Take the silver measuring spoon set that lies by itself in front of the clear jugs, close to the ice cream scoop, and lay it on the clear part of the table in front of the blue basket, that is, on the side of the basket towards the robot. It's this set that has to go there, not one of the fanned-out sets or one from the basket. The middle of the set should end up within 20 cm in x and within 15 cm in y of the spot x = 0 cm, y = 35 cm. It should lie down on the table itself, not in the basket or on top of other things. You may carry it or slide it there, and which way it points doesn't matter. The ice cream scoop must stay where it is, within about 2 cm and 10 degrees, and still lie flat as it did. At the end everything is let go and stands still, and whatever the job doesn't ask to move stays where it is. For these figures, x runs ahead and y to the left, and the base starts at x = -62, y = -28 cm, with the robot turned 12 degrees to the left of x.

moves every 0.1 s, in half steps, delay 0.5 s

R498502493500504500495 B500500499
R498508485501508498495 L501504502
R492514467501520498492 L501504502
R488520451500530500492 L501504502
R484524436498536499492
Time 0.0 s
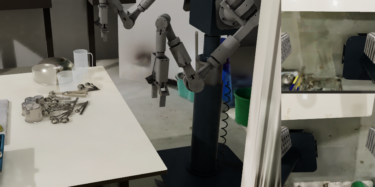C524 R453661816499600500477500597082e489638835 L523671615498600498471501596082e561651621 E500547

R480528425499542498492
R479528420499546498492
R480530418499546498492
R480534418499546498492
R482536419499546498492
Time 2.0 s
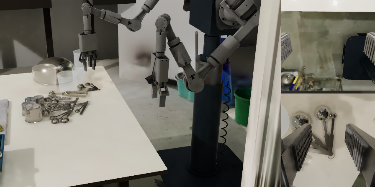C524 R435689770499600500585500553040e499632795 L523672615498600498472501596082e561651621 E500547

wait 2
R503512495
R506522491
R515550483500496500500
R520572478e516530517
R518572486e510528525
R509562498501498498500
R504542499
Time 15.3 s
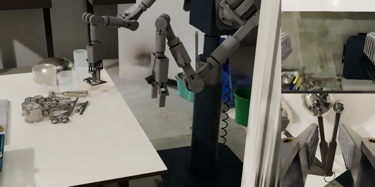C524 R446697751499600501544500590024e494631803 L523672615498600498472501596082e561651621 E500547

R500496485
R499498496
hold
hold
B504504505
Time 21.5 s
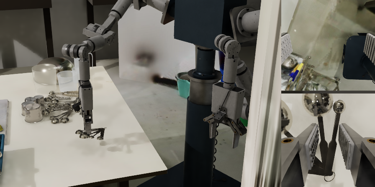C524 R452697605499600500472500596024e469617677 L574672534499600497431501573082e605651557 E500547

hold
hold
R500512500
R500524500
R501544501
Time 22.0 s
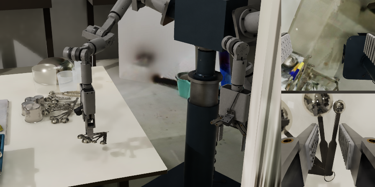C524 R454697597499600500469500595024e469617669 L579672530499600497429501571082e609651553 E500547

R501560501
R503550503
R503534503
R501522501
R501516501e498482493
R501508501e497484494
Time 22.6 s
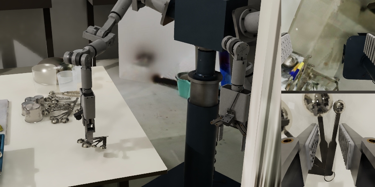C524 R454703596499600499469500595024e470617669 L579672530499600497429501571082e609651553 E500547

R496502502
hold
hold
R500500500501500499514
R500500500501500499513
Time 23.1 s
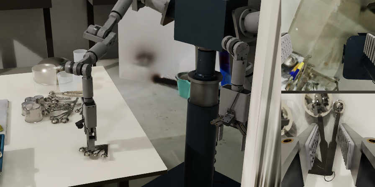C524 R455711597499600500468500595025e471616668 L579672530499600497429501571082e609651553 E500547

R500498500500500500511e499502501
Re499506504
hold
hold
hold
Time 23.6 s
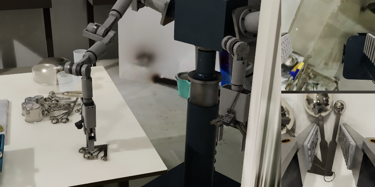C524 R454711597499600500469500595030e470614667 L579672530499600497429501571082e609651553 E500547

R500488500
R500476500
R499450501
R499426504
R507416528
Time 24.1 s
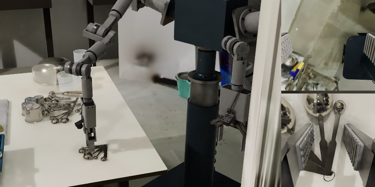C524 R454711597499600500469500595036e470614667 L579672530499600497429501571082e609651553 E500547

R516416553
R516438565
R515450563
R510468548
R505482527
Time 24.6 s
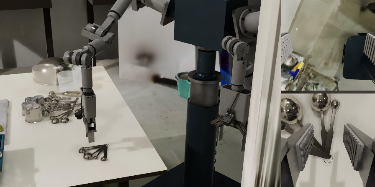C524 R455698598500600500469500595036e467617670 L579672530499600497429501571082e609651553 E500547

R503492511
R502498504
hold
hold
hold
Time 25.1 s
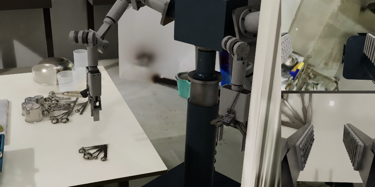C524 R459684611499600500469500595036e461627680 L579672530499600497429501571082e609651553 E500547

hold
hold
hold
hold
hold
